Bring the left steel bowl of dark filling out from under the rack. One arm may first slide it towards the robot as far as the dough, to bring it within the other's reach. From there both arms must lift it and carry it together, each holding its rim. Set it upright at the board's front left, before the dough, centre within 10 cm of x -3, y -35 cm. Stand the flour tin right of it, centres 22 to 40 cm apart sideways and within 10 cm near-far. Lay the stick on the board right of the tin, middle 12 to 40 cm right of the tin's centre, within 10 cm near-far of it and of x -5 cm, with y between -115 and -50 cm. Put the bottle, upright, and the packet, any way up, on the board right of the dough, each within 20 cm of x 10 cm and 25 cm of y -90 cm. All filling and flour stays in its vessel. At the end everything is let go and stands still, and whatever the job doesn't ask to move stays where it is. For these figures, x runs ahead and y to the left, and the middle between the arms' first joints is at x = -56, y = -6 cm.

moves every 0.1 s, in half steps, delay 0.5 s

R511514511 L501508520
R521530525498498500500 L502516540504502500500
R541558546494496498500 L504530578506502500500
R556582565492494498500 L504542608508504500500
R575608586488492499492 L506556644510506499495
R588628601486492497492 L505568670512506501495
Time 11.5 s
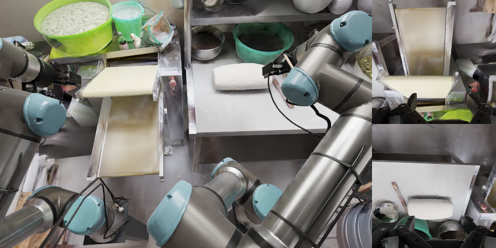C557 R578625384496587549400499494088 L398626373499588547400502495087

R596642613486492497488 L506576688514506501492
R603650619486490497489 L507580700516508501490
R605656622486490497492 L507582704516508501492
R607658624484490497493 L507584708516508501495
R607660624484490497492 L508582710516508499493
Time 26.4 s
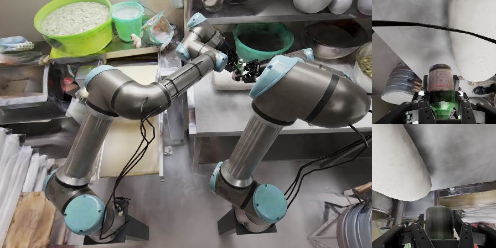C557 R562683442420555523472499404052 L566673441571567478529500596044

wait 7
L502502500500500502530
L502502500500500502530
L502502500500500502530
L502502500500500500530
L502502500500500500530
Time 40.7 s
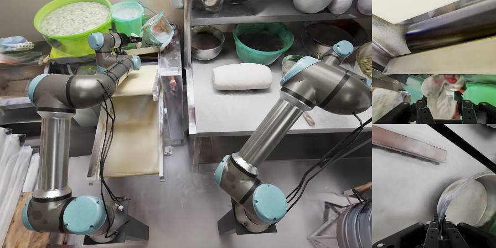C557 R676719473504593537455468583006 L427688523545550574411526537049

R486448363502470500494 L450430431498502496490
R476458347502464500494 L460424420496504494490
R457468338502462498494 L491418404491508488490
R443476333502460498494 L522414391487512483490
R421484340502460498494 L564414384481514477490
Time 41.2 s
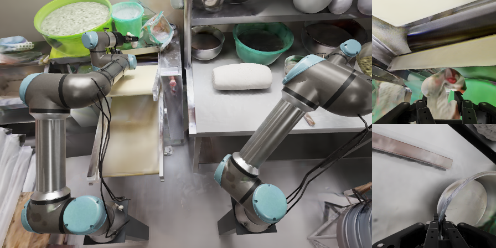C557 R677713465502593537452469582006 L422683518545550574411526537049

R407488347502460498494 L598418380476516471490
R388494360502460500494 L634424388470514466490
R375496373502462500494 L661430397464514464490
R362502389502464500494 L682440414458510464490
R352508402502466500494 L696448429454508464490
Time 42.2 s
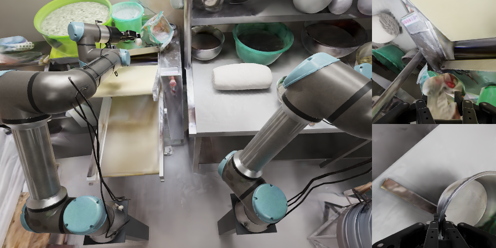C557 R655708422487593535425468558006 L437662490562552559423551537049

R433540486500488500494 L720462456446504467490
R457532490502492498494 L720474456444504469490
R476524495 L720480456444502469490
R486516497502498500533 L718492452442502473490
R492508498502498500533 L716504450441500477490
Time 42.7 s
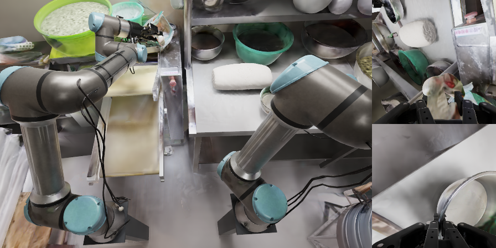C557 R636712412483593533418468547006 L466656483572553544434571524049

R496502500500500500533 L715518446439498481490
R498500500500500500533 L713528444437498485490
R502484496500500500519 L713538442437496489490
R505470490 L713542440435496492490
R503442488504496500500 L713546440435496492490
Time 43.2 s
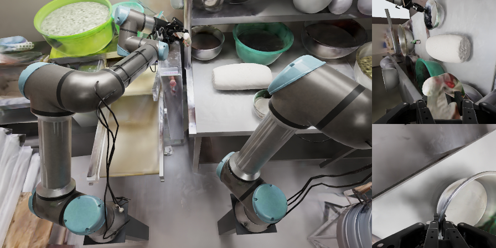C557 R628718410481593532415468543006 L501651476582550527448585500049

R503418490508492498500 L713546440435496492490
R486390503518480499500 L711548440435496492490
R471370516526470499500 L711548440435496492490
R446354541540456498509 L697546443440496493490
R425344562550444497509 L683542446444496493490
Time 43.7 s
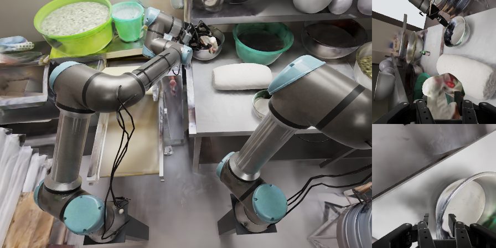C557 R628718410481593532416468543039 L530655469586550514455585474049

R406340579560434497515 L654536453452498495490
R393336592566428496514 L628530461460498494490
R385334598568424496512 L589520473472500498490
R381334601570422496511 L555514483484500497490
R387344594566426496509 L531508488490500499490
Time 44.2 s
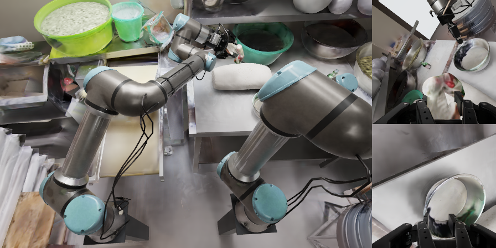C557 R625702411477589539411464529040 L565662460588547498460572444049

R395354588562430497509 L516506493
R412376573554442497506 L508504496
R427396562544452498506 L506502498
R450428543530468500500 L504502498
R469454526520480499500
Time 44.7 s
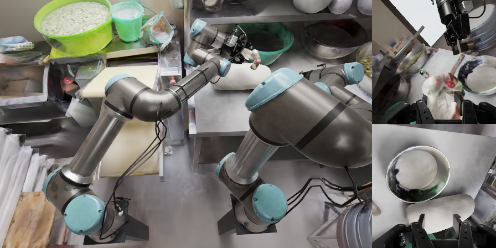C557 R609678425460574554409463482057 L582666455589544490462562431049

R483474515510490499500
R492486506506494500500
R496492504
R498494502
R498496500
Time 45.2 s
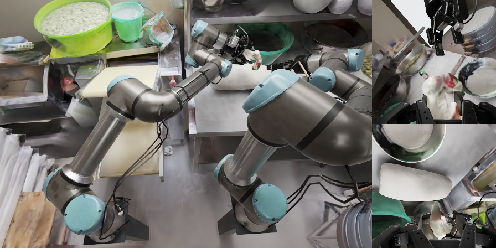C557 R596661436444560557418473449066 L584667455589544490462560430049

hold
hold
hold
hold
hold
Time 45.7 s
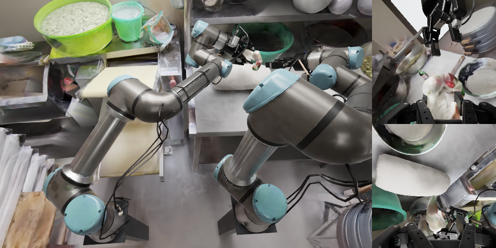C557 R595659437442558557420475445066 L584667455589544489462560430049

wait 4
R502514506506498504500
R503524512512494505500
R501542522521488509500
R498556530525486511500
R488556535523488511500
R480552537519490509500
R470544540512494505500
R464538540506496504500
R460536540
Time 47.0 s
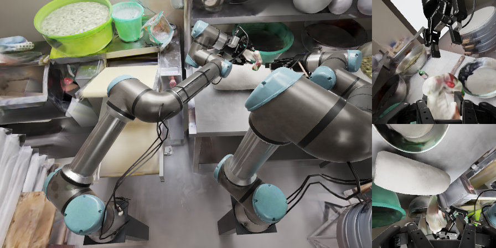C557 R594661438440554559422477442066 L584667455589544489462560430049

R458534540
R462528534
R468524530
R477518521500500500460
R485512513500500500460
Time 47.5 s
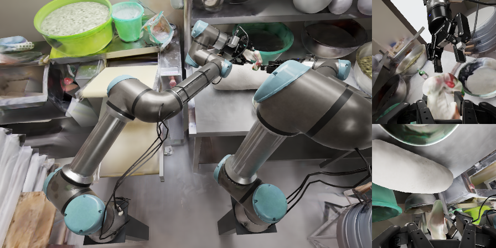C557 R591668443435547560426479436066 L584667455589544489462560430049

R492508508500500500460
R496506504
R498504502500500500460
R496504500500500502466
R496506500498498502470
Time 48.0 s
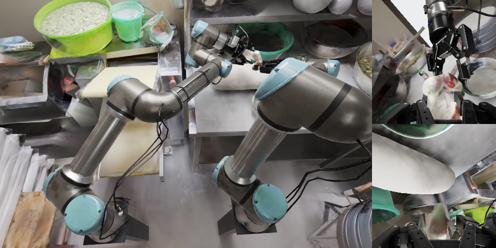C557 R587671448435546560426479436066 L584667455589544489462560430049

R496506500498498502470
R496506500498498502470
R496504500
R496504500
R496504500
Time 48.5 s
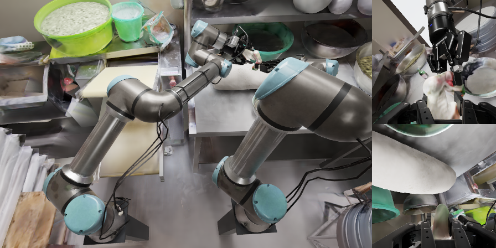C557 R586672449435546561426480436031 L583667455589544490462560430048

R496504500
R496504500
R496504500
R496504500
R496504500
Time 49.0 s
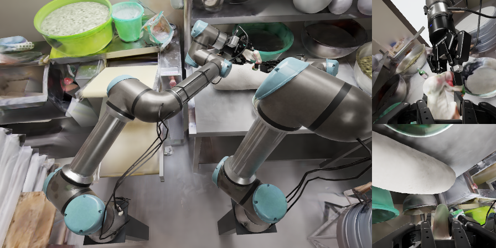C557 R586672449435546560426479436031 L583667455589544490462560430048

R496504500
R496504500
R496504500
R496504500
R496504500
R496504500
R496504500
R496504500
R496504500
R496504500 L502498498502500500537
R496504500 L502498498502500500537
R496504500 L502498498502500500537
R498504500 L502498498502500500537
R498504500 L502498498500500500536
L502502498500500500521
L502502498500500500505
hold
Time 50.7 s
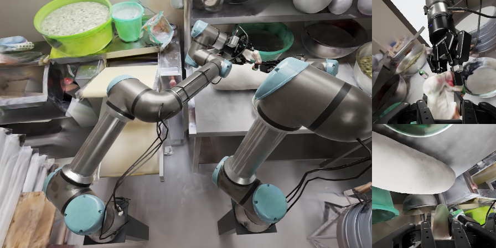C557 R586672449435546560426479436031 L583667455589544490462560430048

hold
hold
hold
hold
hold
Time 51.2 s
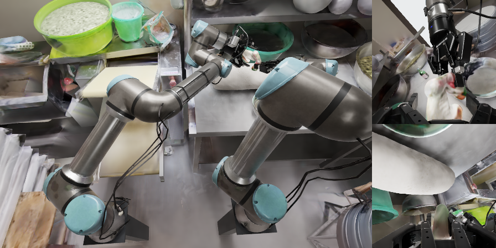C557 R586672449434546560426479436030 L584666455589544490462561430085

hold
R514506499 L486494503
R528512498500502500490 L472488504
R556520501496510500490 L448476507
R582526505490516501490 L428468510502500502500
R617530514480530501490 L407460513512502505500
R645532522472542502490 L393454516523502509500
R672530533462558502490 L383452518539504514500
R689526542454568503490 L377454521553504519500
R701524549448578503490 L375458523569504524500
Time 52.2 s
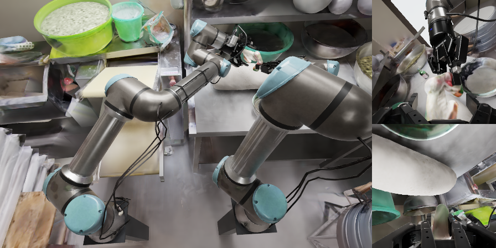C557 R588673449435546560426479436031 L582666455589544490462561430085

R707520553446584503490 L375460523582504528500
R704528559446584503490 L375462525590504529500
R700536563448582503490 L375462525594506531500
R686554570452576503490 L373468525592504535500
R670572577456570502490 L369472525586500537500
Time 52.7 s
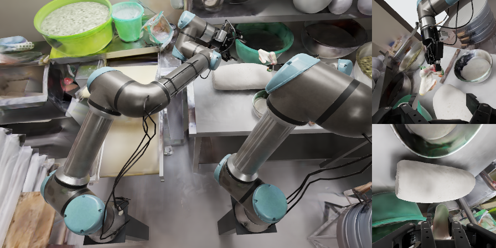C557 R610678453449556565414469459031 L566658457587549496458568440085

R653596586462560502490 L359484524571490544490
R639616594466554502490 L347496522557482547490
R624630597470548502490 L331516521535468552477
R614640598472542502490 L317530518517456557477
R597640587476536501490 L307546517499442560468
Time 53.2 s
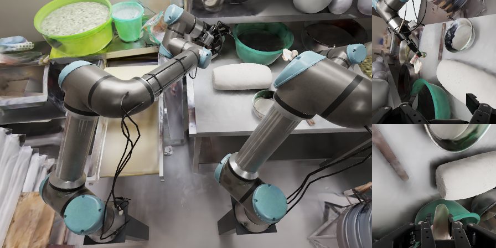C557 R640683462476574563407463507031 L547652461579559519446581476085

R582638576480530501490 L298556513487434561474
R561626557484524501490 L308556511483434557470
R544616542488518501490 L318554508481436553477
R528596527492512500490 L346546506484446545478
R515578515496506500490 L372538505486454537485
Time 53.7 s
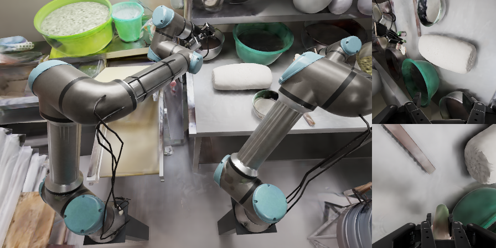C557 R661700476491584553414466539031 L524653465558568544428569489072

R508558508 L412526503489468525489
R504542504 L446514501495480516494
R502528502 L470506502496488508500
R500516500 L484502501498494504500
R500510500 L492500500
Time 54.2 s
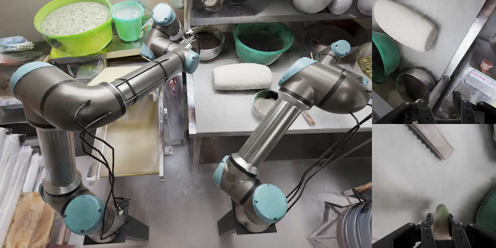C557 R670718484497588547420470551031 L496661467520584551420544459042

R500506500 L496500500
R500504500
R500504500
hold
hold
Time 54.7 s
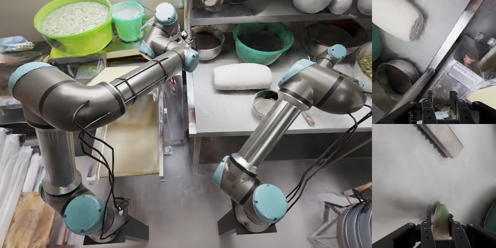C557 R671724485497588547420470552030 L488663467508587549422536449033

hold
hold
hold
hold
R500500498500500500520
R500500498500500500520
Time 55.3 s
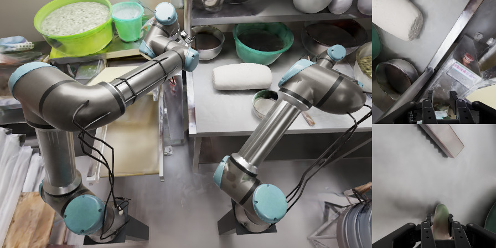C557 R671724485497588547420470552030 L487663467507587549422536448033

R500500498500500500520
R500500500500500500520
R500498500500500500513
hold
hold
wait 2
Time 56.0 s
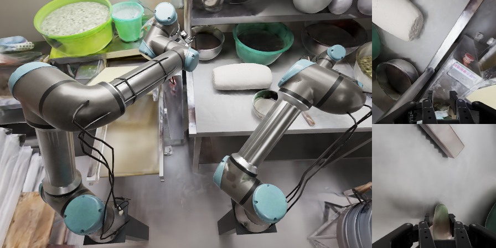C557 R671724485497588547420470552044 L487663467507587549422536449033

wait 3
R502486494
R501474488
R501454476
R498438466
R482418461
R468402456
R436394459
R410390465
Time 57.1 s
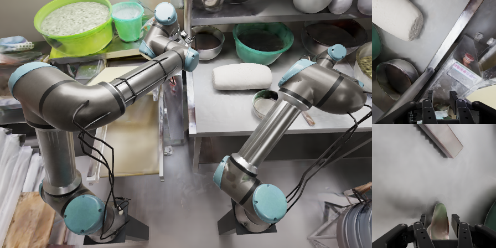C557 R671723485497588547420470552050 L487663467507587549422536449033

R376388475500500500492
R351390482500500500492
R333390487500500500488
R323392490500500500489
R315398494500502500493
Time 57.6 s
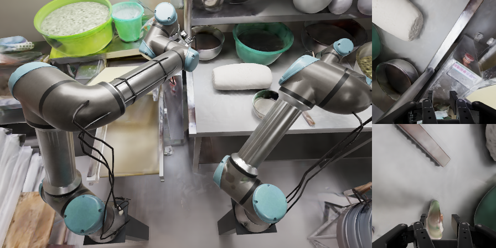C557 R668710479497588547420470552050 L487663467507587549422536449033

R312404496502504500493
R308422505504510498495
R306438511506514498495
R303462523508522496500
R300482533510528495500
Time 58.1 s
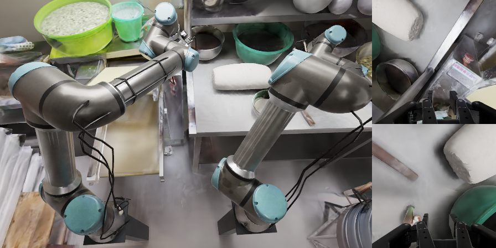C557 R646693477497588547420470552040 L487663467507587549422536449033

R296500541514532493500
R294512545516536493500
R292518547516538491500
R292524549516540491500
R292530549516540491500
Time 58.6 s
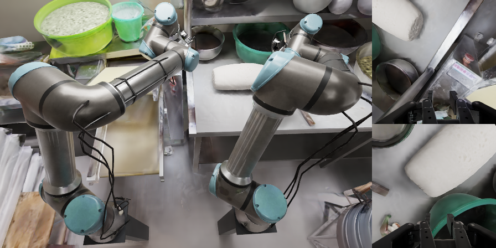C557 R617682478501587549423470556034 L487663467507587549422536449033

R293530551516540491500
R303530559516536493500
R313534564516534493500
R336540577512528495500
R355544588510522495500
